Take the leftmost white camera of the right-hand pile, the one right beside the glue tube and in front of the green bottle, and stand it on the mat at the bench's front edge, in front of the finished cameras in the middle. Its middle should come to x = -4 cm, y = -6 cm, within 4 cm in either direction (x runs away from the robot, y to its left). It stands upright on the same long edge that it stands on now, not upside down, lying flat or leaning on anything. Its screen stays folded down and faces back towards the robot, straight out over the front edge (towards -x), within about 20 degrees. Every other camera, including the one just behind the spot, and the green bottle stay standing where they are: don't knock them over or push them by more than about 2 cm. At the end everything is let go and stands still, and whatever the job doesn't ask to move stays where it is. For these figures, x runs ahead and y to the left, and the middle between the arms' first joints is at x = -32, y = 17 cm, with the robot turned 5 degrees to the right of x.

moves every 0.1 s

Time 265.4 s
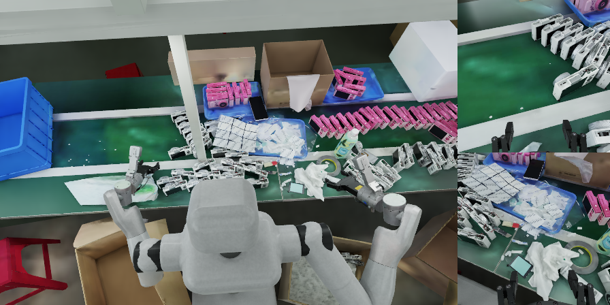C561 R601740359463561571589501545071e601729243 L403776391510559580599502486070e424768272

R501502502e502501503
R503507509499498502500e507503510
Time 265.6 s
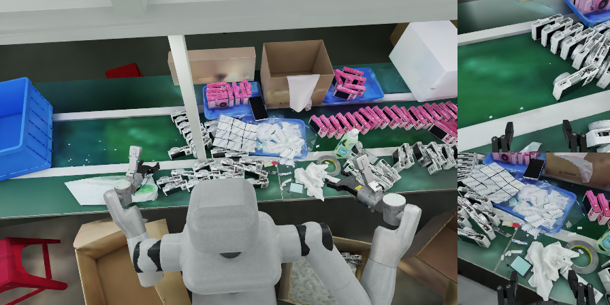C561 R601741359463561570589502546070e601730244 L403776391510559580599502486070e424768272

R505515519498496503500e515504520
R506523528497494503500e522504530
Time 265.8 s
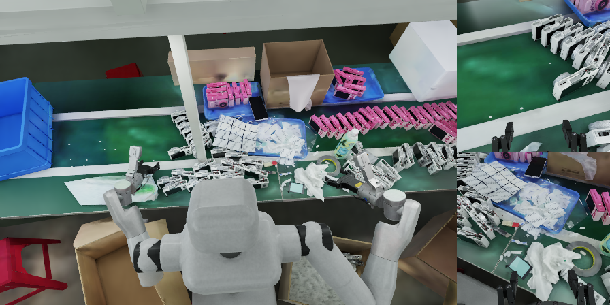C561 R603745364459561568587505549070e605730249 L403776391510559580599502486070e424768272

R507530533495492502500e525503538
R510537536493491500500e528500545
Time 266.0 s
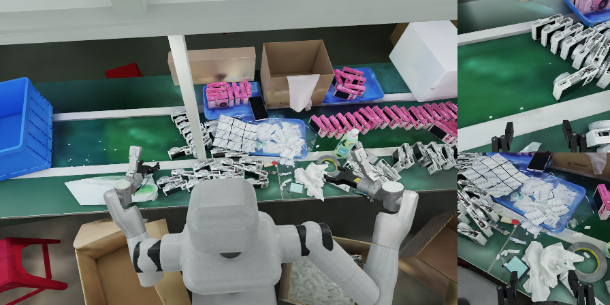C561 R604753370455564562584508553070e610731257 L403776391510559580599502486070e424768272

R514541537491491498500e529494550
R521543533488492494500e528487552
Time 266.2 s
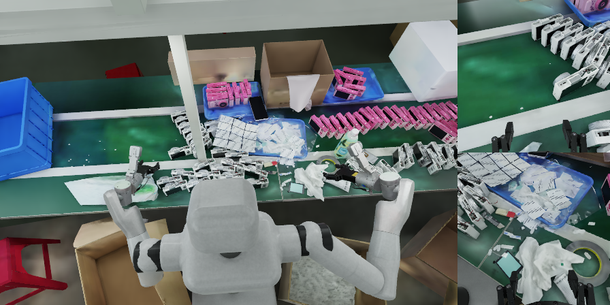C561 R608763377453570554581510558070e616729267 L403776391510559580599502486070e424768272

R532542527487493490500e526481551
R543536520486494487500e523475548
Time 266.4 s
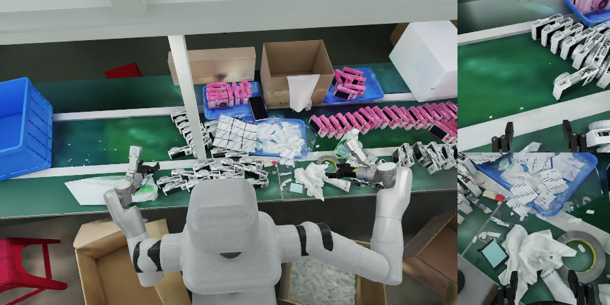C561 R615772381456579543579511561070e621725276 L403776391510559580599502486070e424768272

R555528511485497484500e519470543
R564516504487499482500e515468536
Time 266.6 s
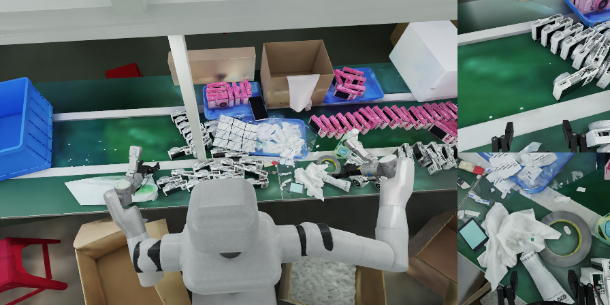C561 R626778382465588533578508561070e624719285 L403776391510559580599502486070e424768272

R567506497488501483500e512468529
R563498493490502485500e508471522
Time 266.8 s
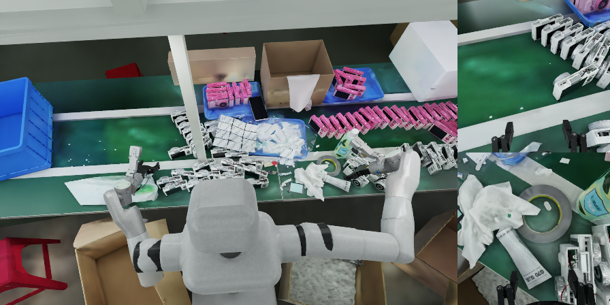C561 R640780380476594526580504560070e626713290 L403776391510559580599502486070e424768272

R552492492493502488500e505478515
R532492495496502493500e503486508
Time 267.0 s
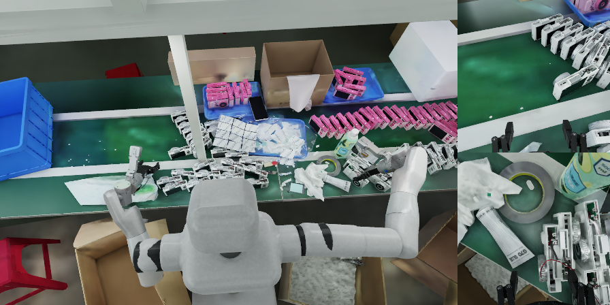C561 R649779378483596522581501559070e627709292 L403776391510559580599502486070e424768272

R513495499499501497500e501494504
R503498500
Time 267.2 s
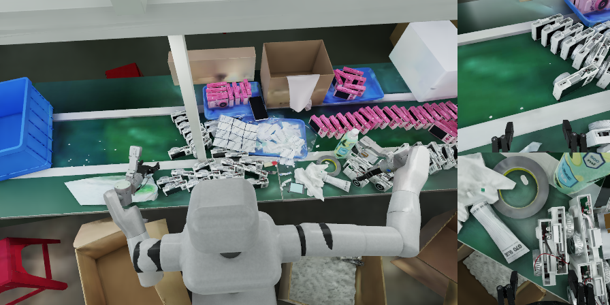C561 R651778378485597521581500559070e627708293 L403776391510559580599502486070e424768272

hold
hold
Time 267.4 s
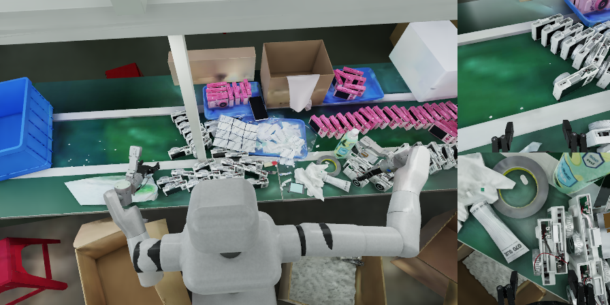C561 R651778378485597521581500559070e627708293 L403776391510559580599502486070e424768272

hold
R503504497499499499482
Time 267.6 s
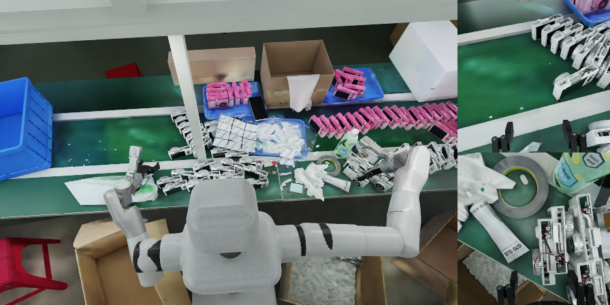C561 R651778378485597521581500559067e627708293 L403776391510559580599502486070e424768272

R507508494498499499482
R509510492498499499489
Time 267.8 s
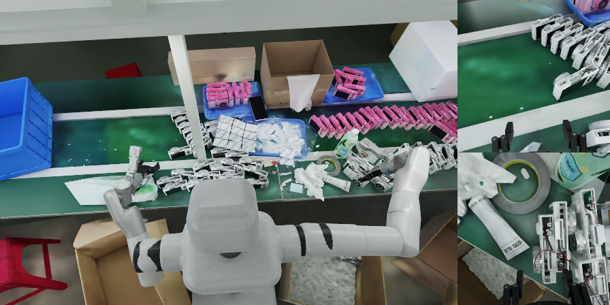C561 R652780377485597519580500560055e627708293 L403776391510559580599502486070e424768272

R509508493499499499500e503485501
R508508492499499499500e503481501
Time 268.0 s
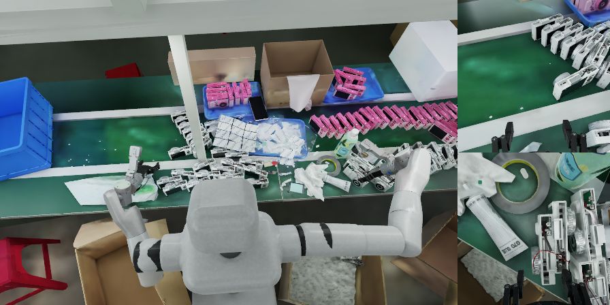C561 R653781376485597520580500561053e628706293 L403776391510559580599502486070e424768272

R512510487496498497500
R509510489497498498500
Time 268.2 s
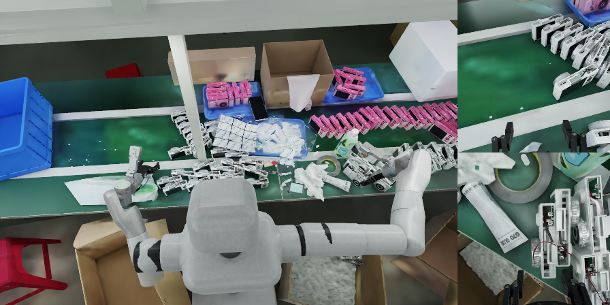C561 R655783374486597518579500562053e628704293 L403776391510559580599502486070e424768272

R507506494
R506504496499500499500e501488503
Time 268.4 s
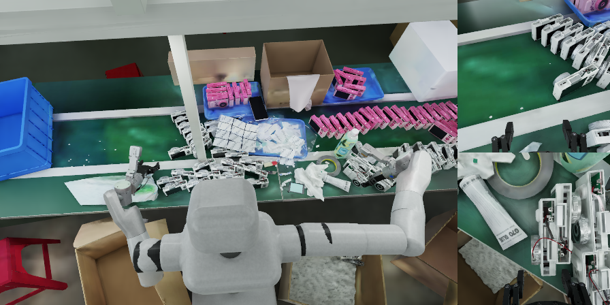C561 R656785373486597517578500562053e628703294 L403776391510559580599502486070e424768272

R503506498498500498500e501486506
R504506497496500496500
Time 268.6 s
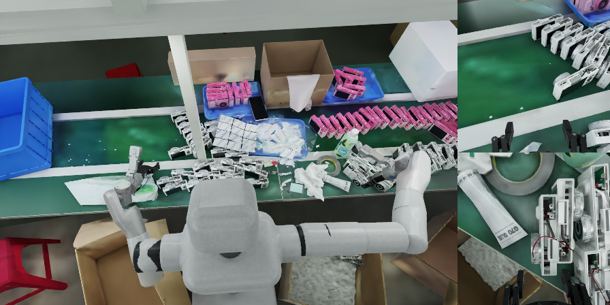C561 R656786372487598515578500562053e629701294 L403776391510559580599502486070e424768272

R501505501497500498500
R499504504499500499500
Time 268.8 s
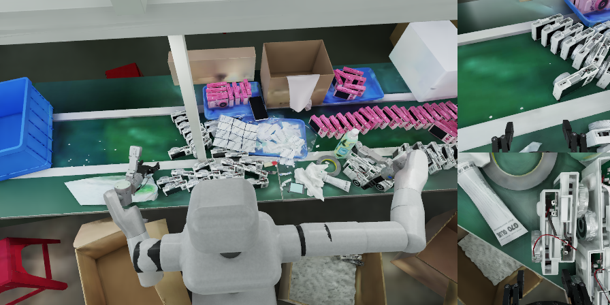C561 R657788371490599512578501563053e628702296 L403776391510559580599502486070e424768272

R498503506500501499500e499503504
R499503503
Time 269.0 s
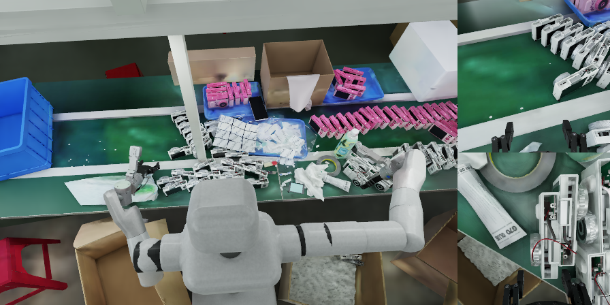C561 R657789372490599512578500562053e628703296 L403776391510559580599502486070e424768272

R499502502499500499500
R500503502498500498500
